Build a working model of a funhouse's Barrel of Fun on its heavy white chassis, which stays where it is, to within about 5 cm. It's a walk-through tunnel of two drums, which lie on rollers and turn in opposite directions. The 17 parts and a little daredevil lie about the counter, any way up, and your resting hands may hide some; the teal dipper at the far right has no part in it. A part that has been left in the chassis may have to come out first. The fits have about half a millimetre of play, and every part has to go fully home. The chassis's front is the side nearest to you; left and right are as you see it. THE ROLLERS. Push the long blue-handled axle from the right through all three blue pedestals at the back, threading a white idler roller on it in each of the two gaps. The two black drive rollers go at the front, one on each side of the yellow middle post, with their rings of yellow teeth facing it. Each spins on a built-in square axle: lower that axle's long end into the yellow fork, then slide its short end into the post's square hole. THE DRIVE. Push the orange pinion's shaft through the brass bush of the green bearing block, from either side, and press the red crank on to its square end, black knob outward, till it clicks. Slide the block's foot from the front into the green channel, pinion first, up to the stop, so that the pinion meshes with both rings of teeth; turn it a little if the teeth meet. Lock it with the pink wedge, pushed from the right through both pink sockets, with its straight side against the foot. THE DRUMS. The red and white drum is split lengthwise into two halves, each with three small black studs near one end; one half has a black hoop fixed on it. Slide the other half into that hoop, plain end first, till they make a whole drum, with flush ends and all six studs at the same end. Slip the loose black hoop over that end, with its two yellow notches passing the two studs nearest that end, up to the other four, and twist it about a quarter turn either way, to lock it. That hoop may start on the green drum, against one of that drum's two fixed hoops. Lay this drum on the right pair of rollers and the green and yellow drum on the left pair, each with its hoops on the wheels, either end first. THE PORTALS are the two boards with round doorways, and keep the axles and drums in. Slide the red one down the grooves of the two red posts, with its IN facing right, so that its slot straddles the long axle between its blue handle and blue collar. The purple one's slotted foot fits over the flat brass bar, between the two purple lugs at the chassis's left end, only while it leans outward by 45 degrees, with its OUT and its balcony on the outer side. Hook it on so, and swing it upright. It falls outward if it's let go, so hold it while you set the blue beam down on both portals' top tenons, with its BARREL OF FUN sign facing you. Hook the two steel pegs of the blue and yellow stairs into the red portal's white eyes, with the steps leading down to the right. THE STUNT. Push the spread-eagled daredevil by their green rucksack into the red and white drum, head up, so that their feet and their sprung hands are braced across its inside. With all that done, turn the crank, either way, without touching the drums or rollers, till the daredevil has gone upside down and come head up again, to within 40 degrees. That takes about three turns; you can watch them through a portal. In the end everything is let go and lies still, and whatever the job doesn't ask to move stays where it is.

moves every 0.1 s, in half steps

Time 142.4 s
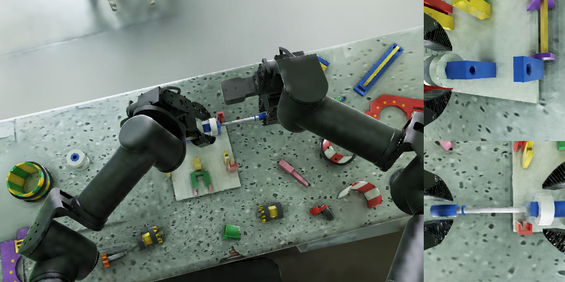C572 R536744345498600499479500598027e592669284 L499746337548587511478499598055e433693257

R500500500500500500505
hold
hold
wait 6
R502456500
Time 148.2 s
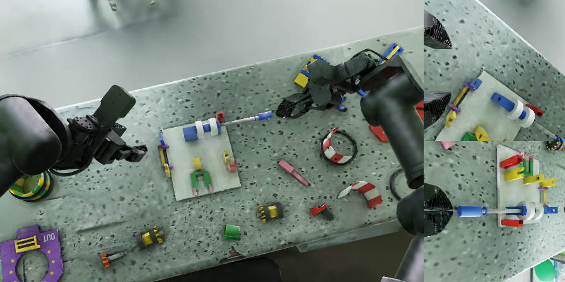C572 R544746347431571485479501598000e598679275 L453729323527591531572503431061e389659247

L475498490504534520500
L473500487504532520500
L475500488504534520500
L473502489504534520500
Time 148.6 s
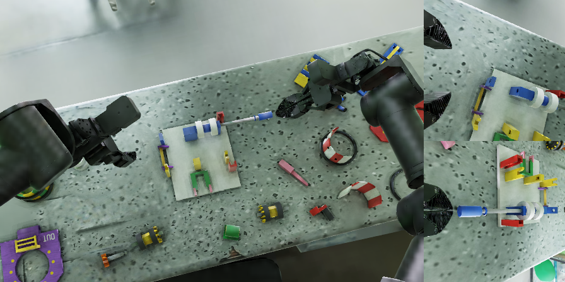C572 R544746347431571485479501598000e598679275 L448729321521594529552514416061e388652246

L473502487504532520500
L473502487504532520500
L473500487504534518500
L471500487504534518500
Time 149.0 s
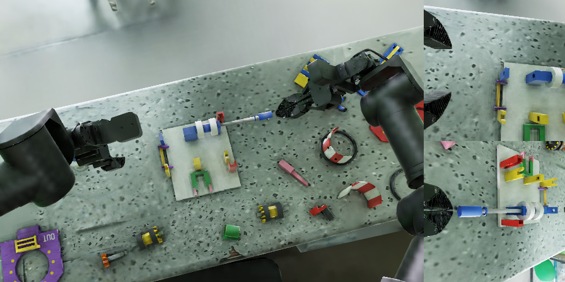C572 R544746347431571485479501598000e598679275 L443729320515595528527523407061e385646244

L469502487504532520500
L473502487504532520500
L473502487504532520500
L471502487502532520500
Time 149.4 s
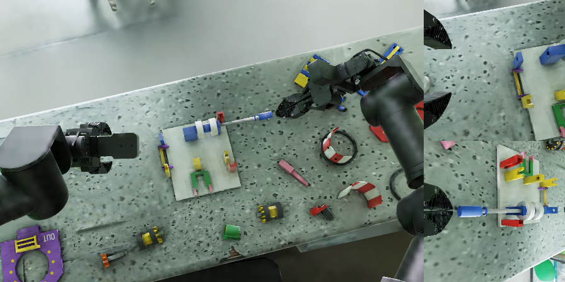C572 R544746347431571485479501598000e598679275 L438729318507596528500528404061e383641241

L473502487502534520500
L473500489504534518500
L473504487504532518500
L471506487502530518500
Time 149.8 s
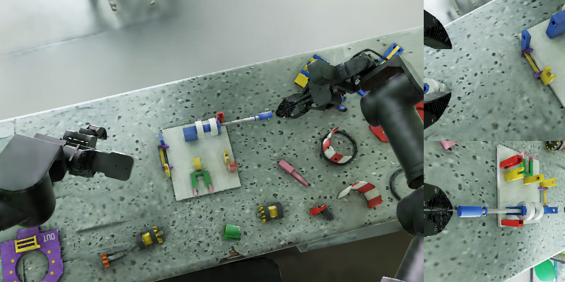C572 R544746347431571485479501598000e598679275 L432729316501595530472529409061e382637237

L475508488502532518500
L475510490504532520500
L475514490504532520500
L477516488502532518500e490506481
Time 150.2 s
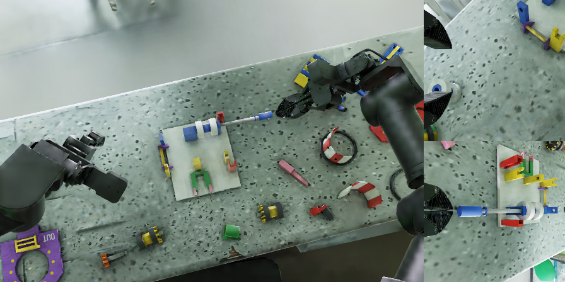C572 R544746347431571485479501598000e598679275 L428731315495594534446526420061e380635234

L475516490502532518500e490508479
L475516490502532518500
L475516490502532520500
L475514492504530518500
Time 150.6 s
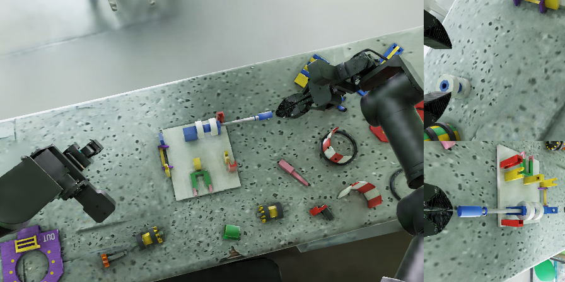C572 R544746347431571485479501598000e598679275 L423734313491592538425519437061e379636231

L475516492504530518500
L475516492504532518500
L484508494501518510500
L484506494501514510500
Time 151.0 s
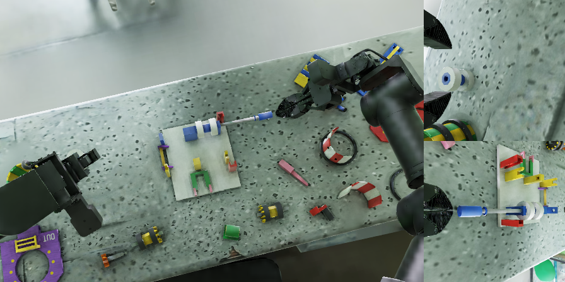C572 R544746347431571485479501598000e598679275 L420736312489590542413511452061e378635229

L484506496503520512500
L485510492503520512500
L490506497501508506500e495510489
L492506497502508504500
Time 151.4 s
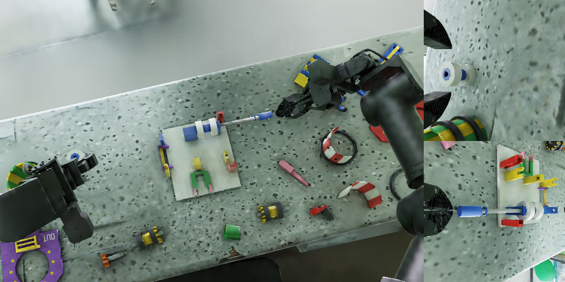C572 R544746347431571485479501598000e598679275 L417738311487588545407506463061e377636228

L490506499503516508500
L486508495503518510500
L488506495501514508500
L494504497500506504500
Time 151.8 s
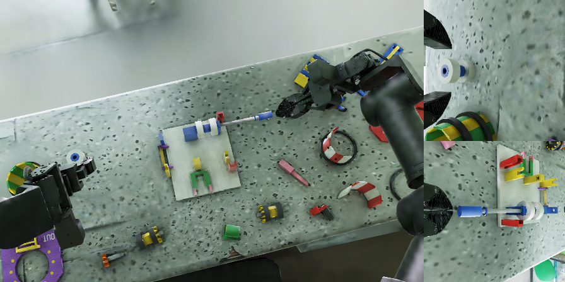C572 R544746347431571485479501598000e598679275 L416739310487587548404501473061e377636226

hold
hold
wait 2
R496500500
R492498501502498500500
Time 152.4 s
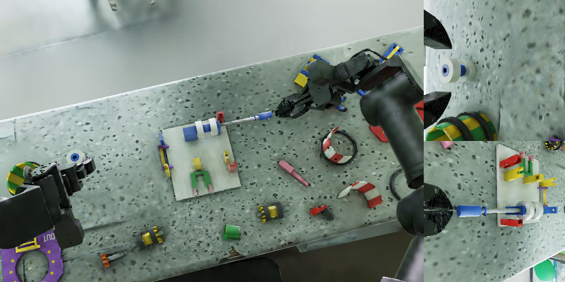C572 R544746347431571485479500598000e598679275 L415739310487587548404500473061e377636226

R490498501
R490500501
R490500499
R490502497
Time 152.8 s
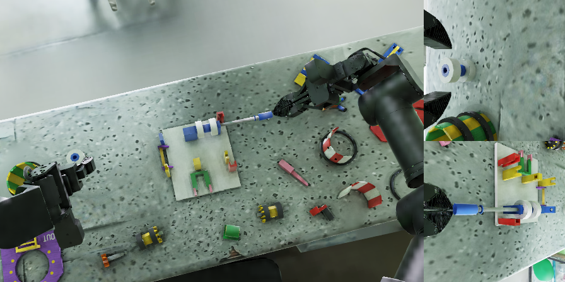C572 R542745347431571485479499598000e598678275 L415739311487587548404500473061e377636226

R488502495
R486504495
R489504493
R489506493
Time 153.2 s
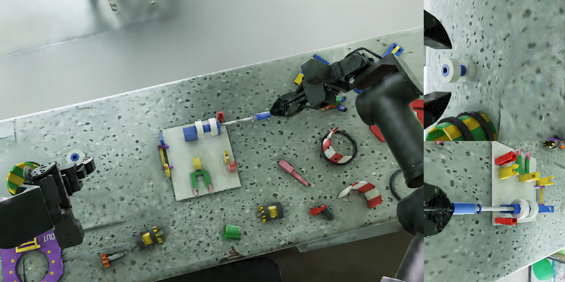C572 R540745347431571486479499598000e598679275 L415739311487587548404500473061e377636226

R487506493
R491506493
R489504493
R487504493
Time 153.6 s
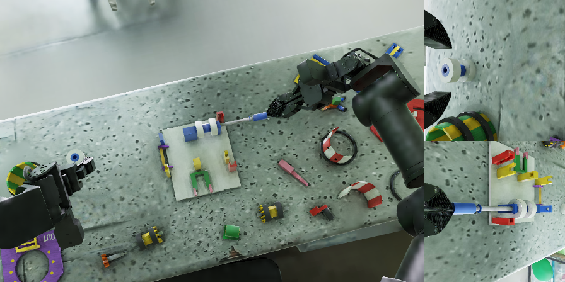C572 R538745347431571486479499598000e598679275 L415739311487587548404500473061e377636226

R491504493
R499506494
R500506496
R500506496
R500504496
R500504496
R500504496
R500504496
R500506496
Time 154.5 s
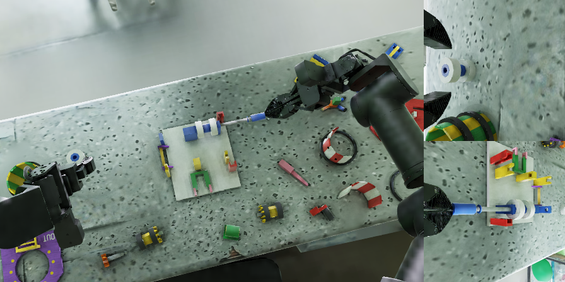C572 R537745346431571485478499598000e599679275 L415739311487587548404500473061e377636227

R500506498 L502504504500484500500
R500504498 L503510508500468500500
R500504496 L509516509500466500500
R498504496 L507520509500464500500
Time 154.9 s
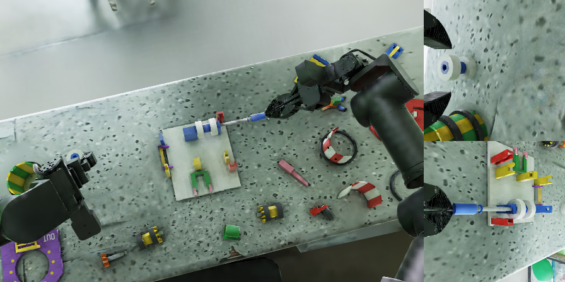C572 R537745346431571486479499598000e599679275 L415741312476587544412500452061e379638233

R498504496 L505526511500480500500
R498504496 L501530514
R498504496 L493532513
R500504496 L493526513
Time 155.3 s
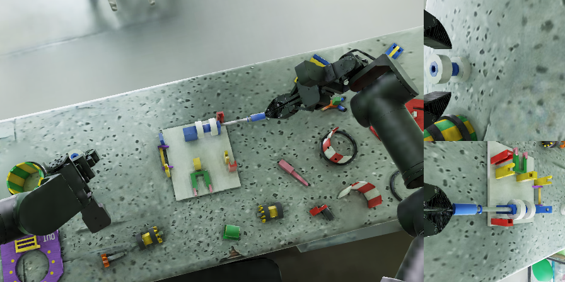C572 R537745346431571485479499598000e599679274 L414747315474587543415500448061e382641239

L495522512
L497512508
L497510506e500510500
L497510508e500512500
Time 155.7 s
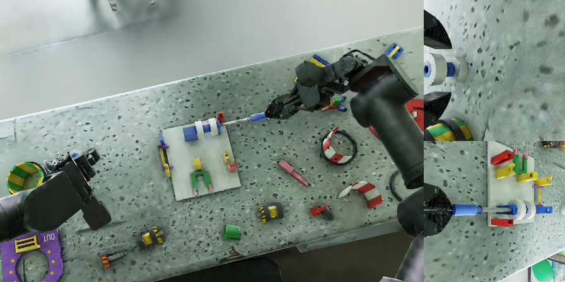C572 R537745346431571485478499598000e599679274 L413750317474587543415500448061e383643241

L497512506
L497512506
L497512508
L497508508
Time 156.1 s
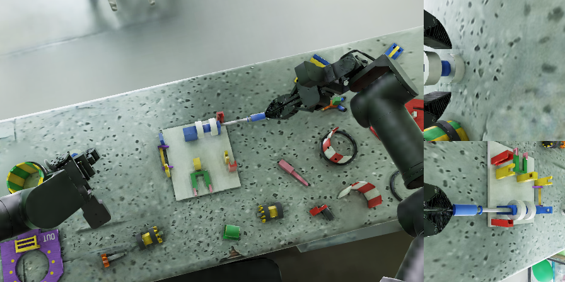C572 R537745346431571485478499598000e599679274 L412753318473587543415500448061e383644241

L500504504
hold
hold
hold
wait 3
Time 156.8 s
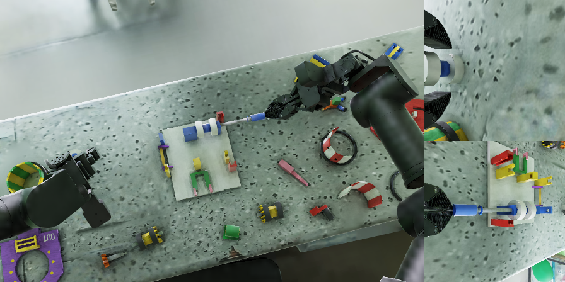C572 R537745346431571485478500598000e599679274 L413753318474587543415500448061e384644242

L500498500500500498460
L500500500500500498460
L498500500500500500460
L498498500500500500460
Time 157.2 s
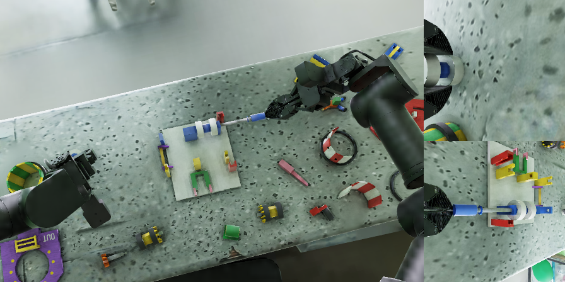C572 R537745346431571485478500598000e599679274 L413753318474587543415501448043e383644241

L498498500500500500460
L498500500500500500460
L500500500
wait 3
L498474500
L498448500
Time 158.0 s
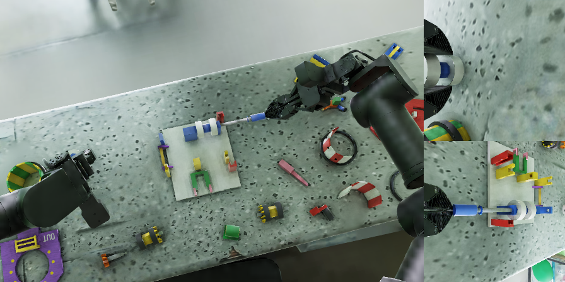C572 R537745346431571485478500598000e599679274 L412750317474587542415500448043e383643240

L500434504
L502434504
L502460504
L502486504
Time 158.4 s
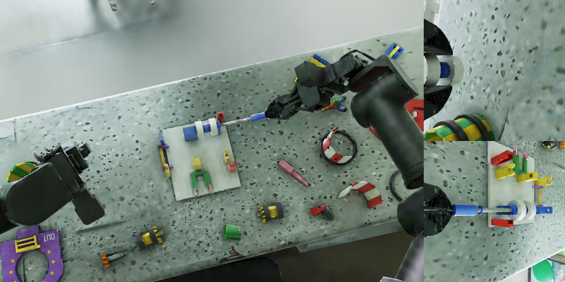C572 R537745346431571485478500598000e599679274 L412740318474587543415501448043e381639237

hold
hold
L518488500493492487490
L536476503488484477490
L540462520491482473490
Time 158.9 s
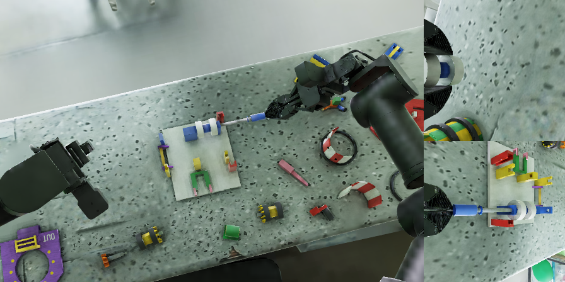C572 R537745346431571485478500598000e599679274 L417738318482592535420506441043e381638237

L540464518491482471490
L539468516491482471490
L541474516491482473490
L543480516491482473490
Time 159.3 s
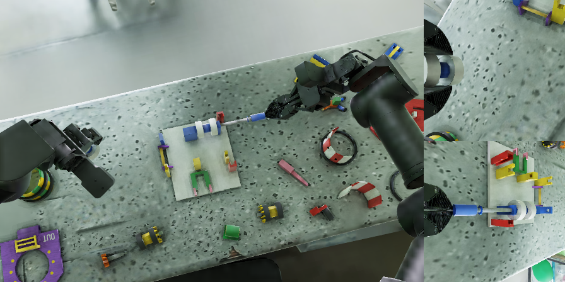C572 R537745346431571485478500598000e599679274 L426733320498597526431517429043e382637239

L545486514489482471490
L545492512489482471490
L545496514489482471490
L545500512489482473490
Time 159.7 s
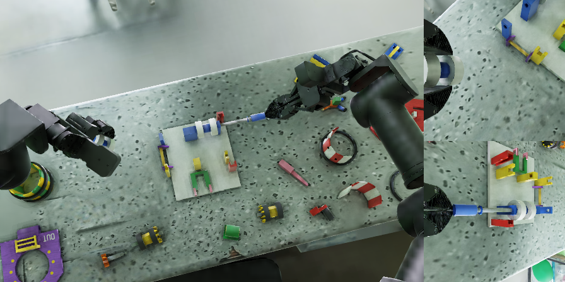C572 R537745346431571485478500598000e599679274 L436731322516597518446524419043e384638242

L545500514489480473490
L547500513489482471490e507530513
L545500512489482471490e505532511
L547500511487482471490
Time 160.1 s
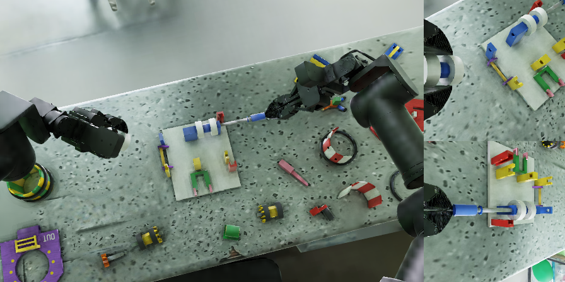C572 R537745346431571485478500598000e599679274 L446731324535593513464526410043e386643245

L547500513487482471490
L547500513489480471490
L545502512489480473490
L547502511487482473490
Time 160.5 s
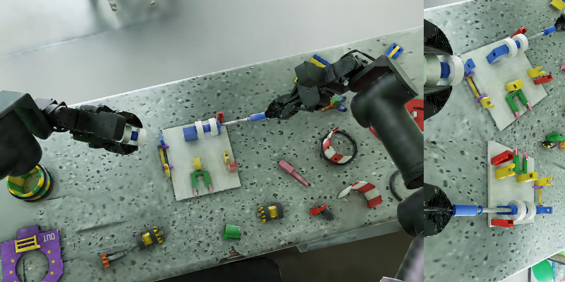C572 R537745346431571485478500598000e599679274 L456731327552585510482523404043e387648247

L547500513487482471490
L545504510489482471490
L543506510489482473490
L543510508487482471490
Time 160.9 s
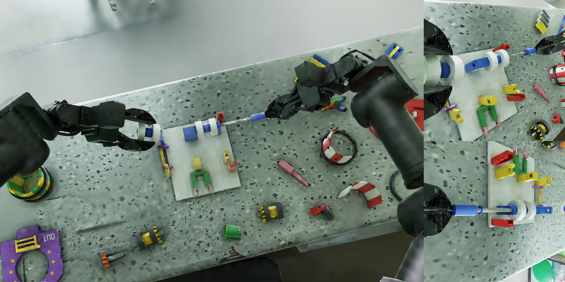C572 R537745346431571485478500598000e599679274 L466731329568573511500516401043e389653248

L543510510487482471490e510546501
L524510504494490483490
L522508504493490485490
L525506508492488481490
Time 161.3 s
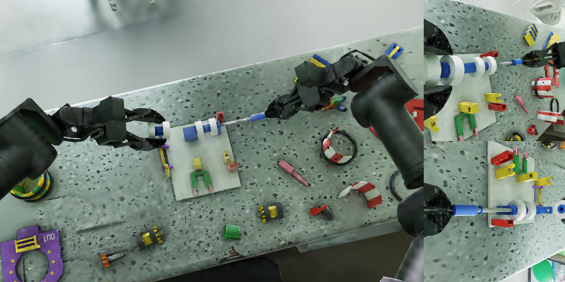C572 R537745346431571485478500598000e599679274 L472732330577563514511509401043e391660249

L526512505494490483490
L514508503497494492490
L512504501497494492490
L514502505495494489490
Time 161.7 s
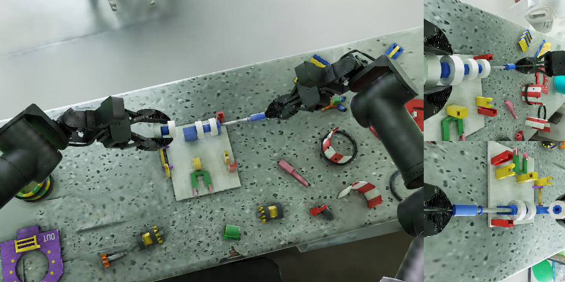C572 R537745346431571485478500598000e599679274 L475734331581557516517504402043e392663249

L514506501495494489490
L514504503497494490490
L514506503497494490490
L514506503497494492490
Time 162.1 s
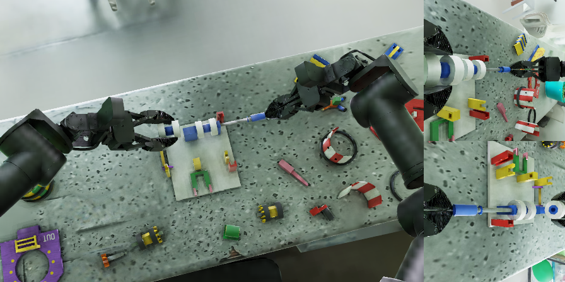C572 R537745346431571485478500598000e599679274 L478735332584551518521500402043e393666249

L508502501496496496490
hold
hold
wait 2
L504498502502502500490
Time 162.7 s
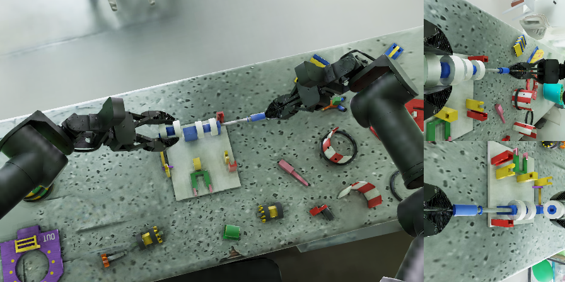C572 R537745346431571485478500598000e599679274 L478735332584550519523499403043e393667249

L508498503
L506506503
L500512502
L498514502
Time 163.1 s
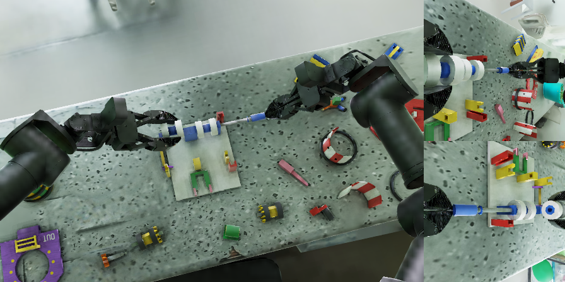C572 R537745346431571485478500598000e599679274 L479736332584550519522499402043e394667249

L498514500
L500516498
L500516498
L500500500
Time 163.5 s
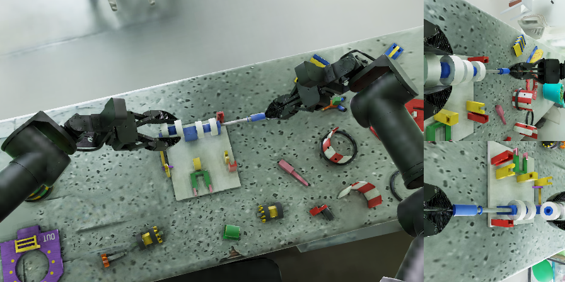C572 R537745346431571485478500598000e599679274 L479737333585550519522500402043e395668249

L500500500500500500490
hold
hold
hold
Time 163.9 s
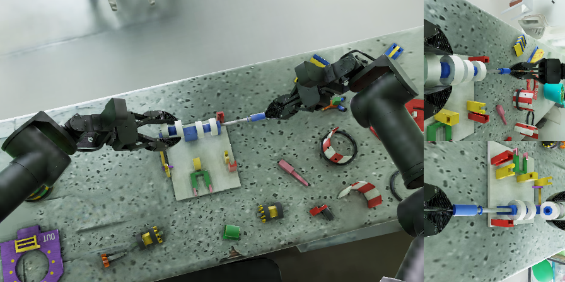C572 R537745346431571485478500598000e599679274 L479737333585550519522500402043e395668249

hold
hold
L500496500
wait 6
L498500498
hold
L498508498
L498514498
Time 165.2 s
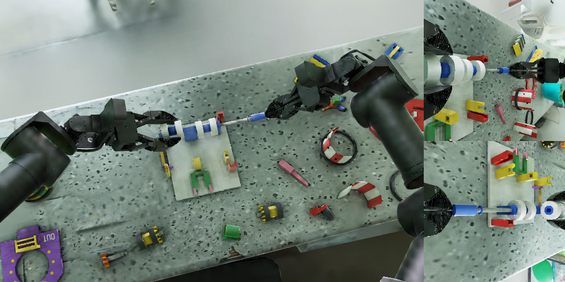C572 R537745346431571485478500598000e599679274 L479737332585549519522500402043e395668249

L498516500
L500518500
L500520498
L500518498
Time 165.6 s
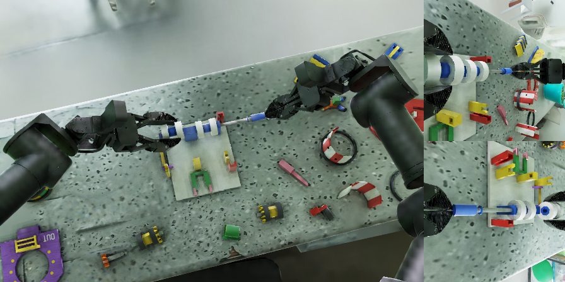C572 R537745346431571485478500598000e599679274 L479739333585549519522500402043e395670250

L500518498
L500520498
L500522496
L500520496
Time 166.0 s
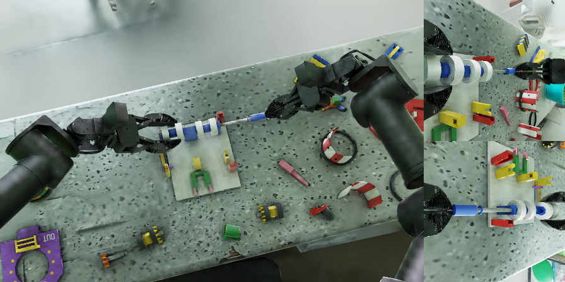C572 R537745346431571485478500598000e599679274 L479742333585549519522500402043e396671250

L500520498
L500520498
L500514496
L500508496
